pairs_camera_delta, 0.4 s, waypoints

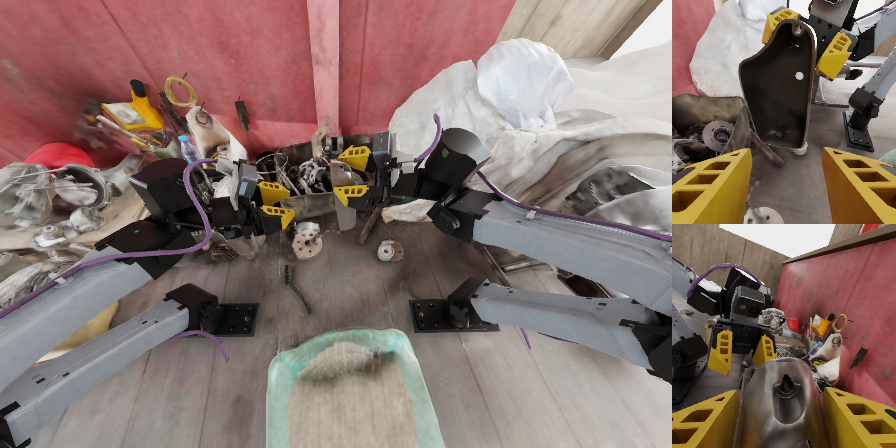R 11 -92 376, -99 -12 1, 12 -96 25, 55. L -101 -42 410, 95 -17 27, 30 77 -57, 48. Camera 618, -1 -54 -84

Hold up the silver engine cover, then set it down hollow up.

R: position x=+7 y=-4 z=-34 rotation rx=+7.3 ry=-5.9 rz=+0.6 grip=-41 | L: position x=+28 y=-1 z=-16 rotation rx=+8.0 ry=+9.6 rz=+3.3 grip=-1
